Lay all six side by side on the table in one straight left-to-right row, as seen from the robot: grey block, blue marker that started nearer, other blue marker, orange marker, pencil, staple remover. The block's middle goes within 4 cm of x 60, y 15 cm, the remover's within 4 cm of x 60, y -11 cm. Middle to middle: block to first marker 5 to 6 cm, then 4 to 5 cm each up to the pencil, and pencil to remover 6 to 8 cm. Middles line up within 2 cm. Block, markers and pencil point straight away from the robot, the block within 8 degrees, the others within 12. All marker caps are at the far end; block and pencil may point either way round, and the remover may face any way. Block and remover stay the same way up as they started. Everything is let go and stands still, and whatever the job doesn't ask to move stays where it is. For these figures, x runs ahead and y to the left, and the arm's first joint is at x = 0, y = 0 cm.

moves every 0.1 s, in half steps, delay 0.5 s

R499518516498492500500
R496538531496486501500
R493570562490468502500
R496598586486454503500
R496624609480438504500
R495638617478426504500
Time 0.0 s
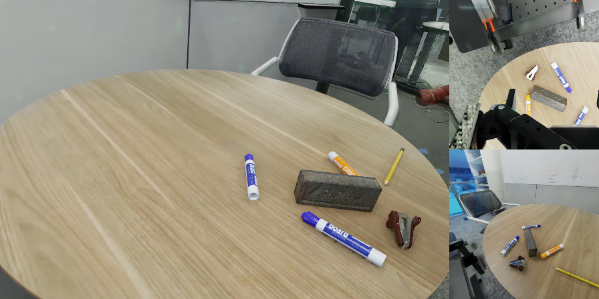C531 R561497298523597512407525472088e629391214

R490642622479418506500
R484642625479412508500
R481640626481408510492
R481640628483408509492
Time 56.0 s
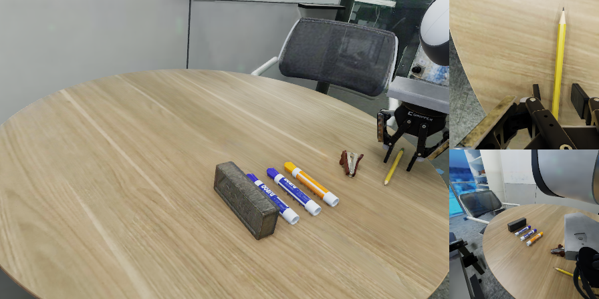C531 R597580380501600499419501559040e611434297

R499508508
R499508508
R499504506500502500460
R499502504500502500460
R500500502500502500463
R500498500500502500472
R500498498498502500482
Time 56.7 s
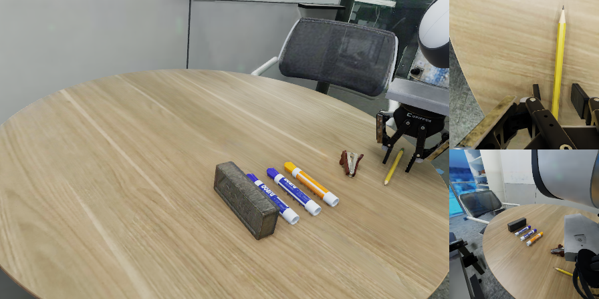C531 R596581380501600499419501559040e611435297

R500498498498500500491
R499498496498500500493
R501498496498500500493
R501500496498500500493
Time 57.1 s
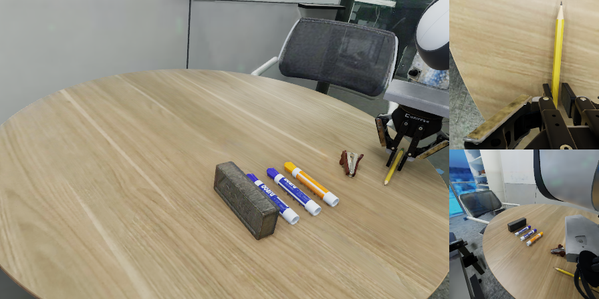C531 R596582381501600499419501559014e611436298

R501498496
R501498496
R501498496
R501498496
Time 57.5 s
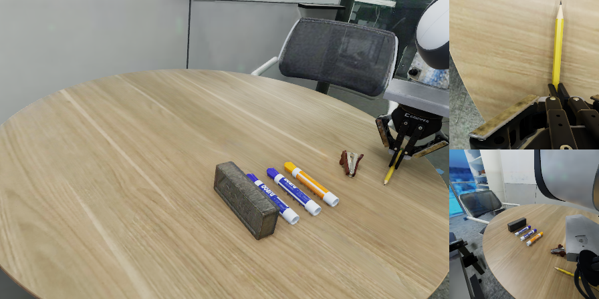C531 R596582381500600499419500559007e611436298

R501498496
R499498496
R499498496
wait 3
R500476498
R500452498
R478418490502476500493
R456392480502452500493
R421404458502420500493
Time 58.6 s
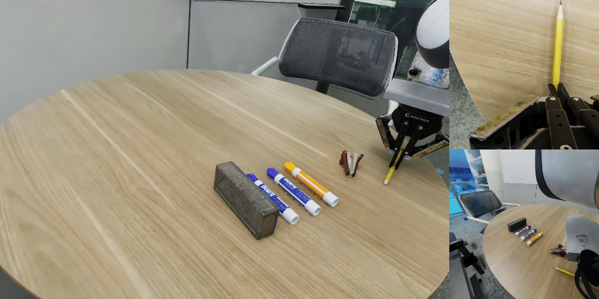C531 R596582381500600499419501559007e611435298

R398426442502398498493
R386458432504386497493
R384482432503380495493
R386502436503382495493
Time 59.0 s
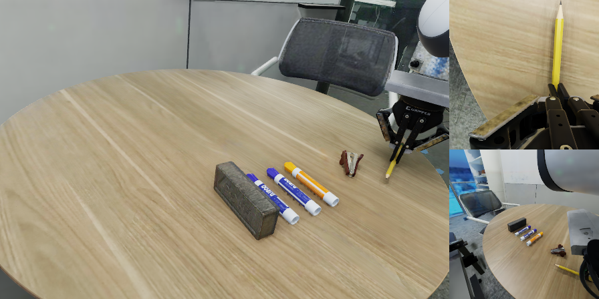C531 R594577381499600498417500555007e611433296

R386514442506384497493
R410538456506408497493
R431564470506430497493
R466580490506458497493
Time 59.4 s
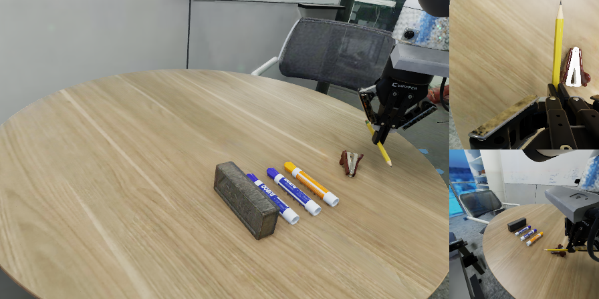C531 R577566374498600498401499510007e610425291

R485586509508476499493
R492564524508486501493
R496540531511490502493
R496520533511492502493
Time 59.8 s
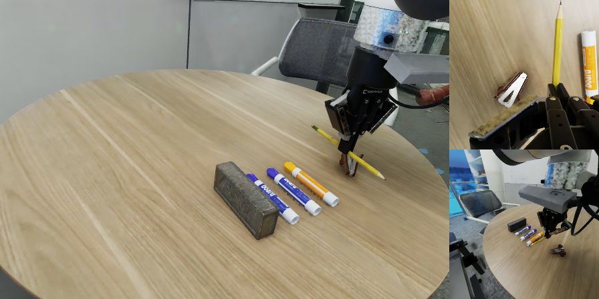C531 R559568364500600497409499459007e607425290

R498510531511494502493
R499514529510494500493
R500524524510494500493
R500524520508496501493
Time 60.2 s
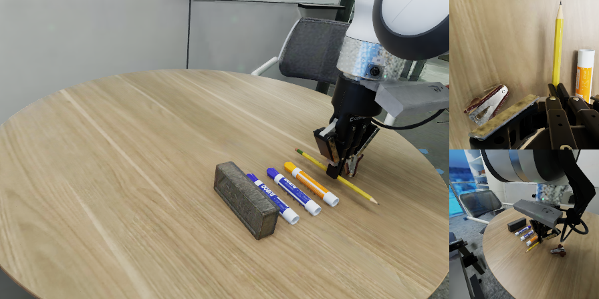C531 R557577360501600495414498449007e604430293

R499522516508496501493
R499516516508496501493
R499510516508496499493
R501508516506496499493
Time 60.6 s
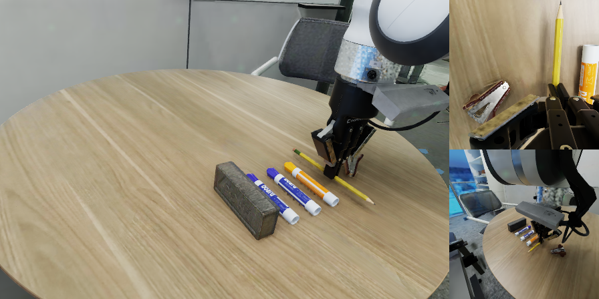C531 R556578361501600496415499448007e604432294

R501508514506496499493
R500508512506498499493
R499508506
R496504503
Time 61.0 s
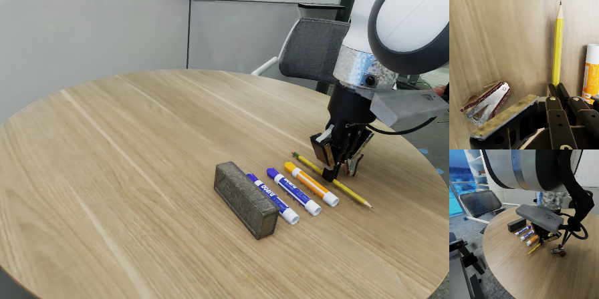C531 R556580362500600497415499447007e604433294

hold
hold
hold
hold
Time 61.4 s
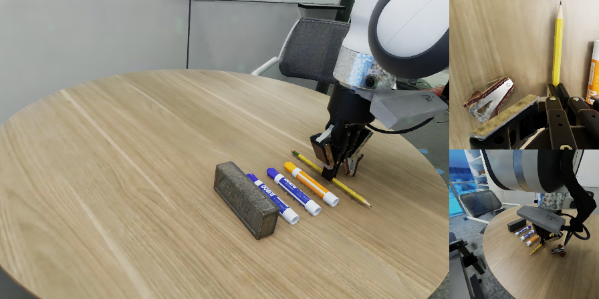C531 R557581364501600499416500446007e604434295

hold
hold
hold
hold
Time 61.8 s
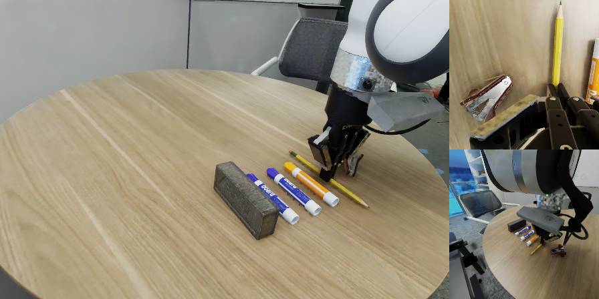C531 R556581364501600500416501445007e603435295

hold
hold
hold
hold
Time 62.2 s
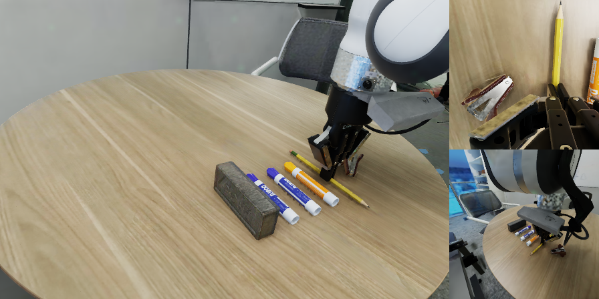C531 R556581364501600500416501446007e603435295

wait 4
R502500498500500500517
R502500498500500500517
R502496498500500500517
R502492498500500500508
R502468498
R502442498
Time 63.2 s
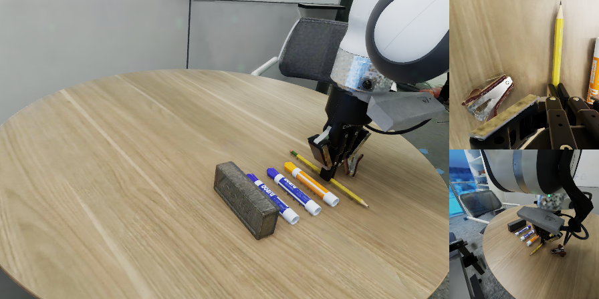C531 R556581364501600500416501446007e603435295

R501400496
R504366489
R507350484
R509348480
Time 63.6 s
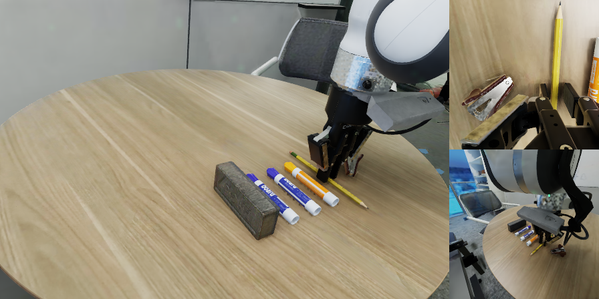C531 R556581364501600500416501446024e603434294

R510370476494500501500
R509394472492500501500
R505436473492500503500
R504468475492500503500
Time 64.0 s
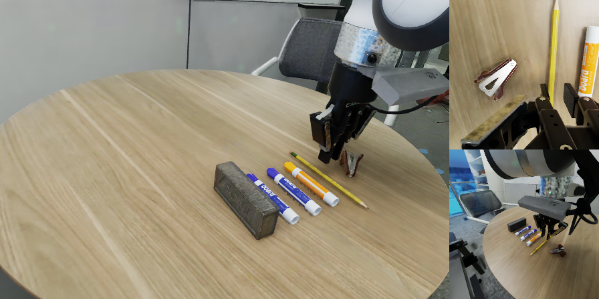C531 R555570367501600502416502446024e605428291

R502488475492498503500
R500498478492498503500
R499496482492498503500
R495494485493498505500
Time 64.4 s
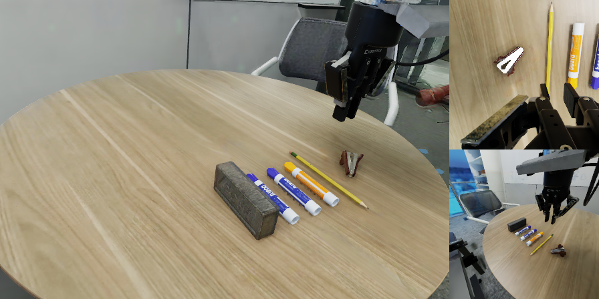C531 R556551367502600503416504446024e608417284

R496492489494498503500
R499492492
R501494496
R500496498
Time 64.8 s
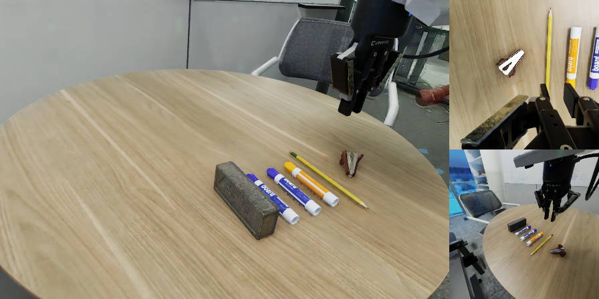C531 R557549365503600503416504447024e609415282

hold
hold
hold
hold
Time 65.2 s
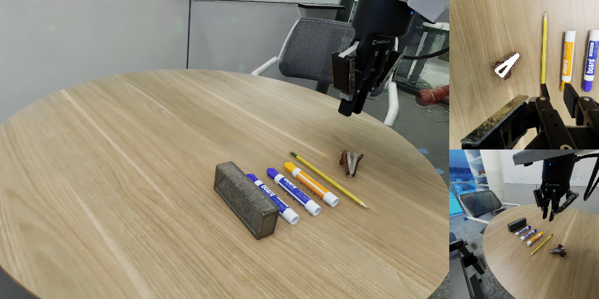C531 R556548364501600500416501446024e609415282

hold
hold
hold
hold
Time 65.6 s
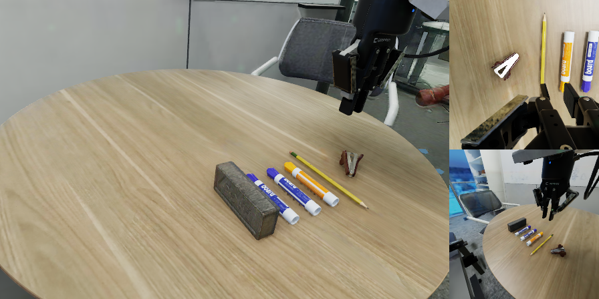C531 R556548364501600500416501446024e609415282

hold
hold
hold
hold
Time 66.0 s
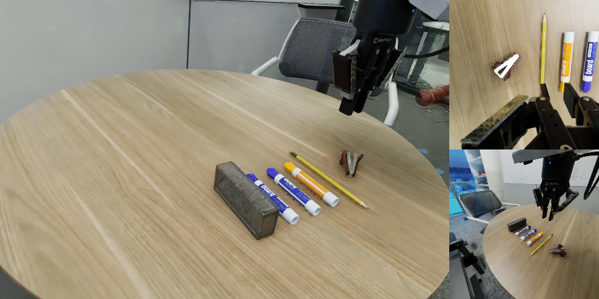C531 R556548364501600500416501446024e609415282

hold
hold
hold
hold
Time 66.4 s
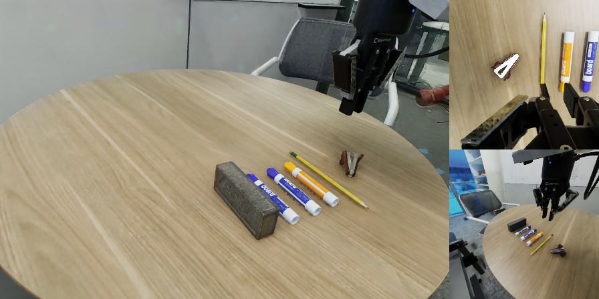C531 R556548364501600500416501446024e609415282

done
